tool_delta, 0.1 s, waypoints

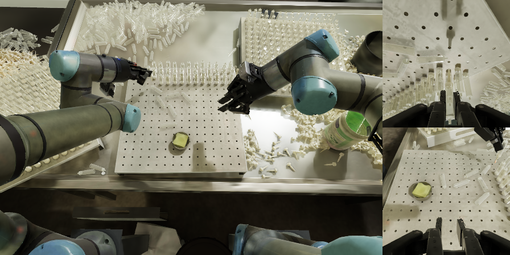R 110 587 359, -61 79 -1, -1 0 100, 24. L -157 623 520, 51 69 52, -71 0 70, 13. Camera 767, 1 90 43, 100 -1 0

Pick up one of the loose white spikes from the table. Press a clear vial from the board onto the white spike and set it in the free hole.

R500500500500499499499 L502501511500500500487
